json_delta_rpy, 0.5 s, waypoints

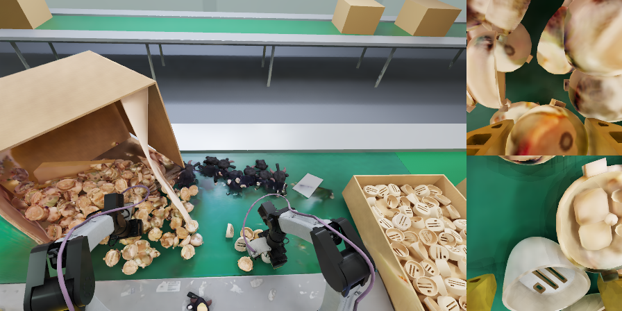R 262 -176 19, -9 7 -99, 95 31 -6, 76. L 348 367 55, 33 6 -94, 17 -98 0, 50. Camera -66 2 907, 69 -5 -72, -4 -100 3

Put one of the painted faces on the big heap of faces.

{"right": {"position": {"x": 1.2, "y": 0.5, "z": 0.9}, "grip": 0.37}, "left": {"position": {"x": -8.5, "y": -2.2, "z": -12.8}, "rotation": {"roll": -0.6, "pitch": 1.9, "yaw": -0.1}, "grip": 0.71}}
